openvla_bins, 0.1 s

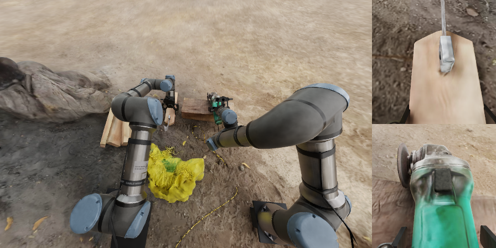R 242 -132 954, 1 -31 95, 100 -5 -2, 88. L -138 -87 1073, -6 88 48, -100 -7 0, 81. Camera 900, -2 -50 -87

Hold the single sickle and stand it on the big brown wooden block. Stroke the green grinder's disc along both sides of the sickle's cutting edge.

128 128 128 128 128 128 134 128 128 128 128 128 128 117
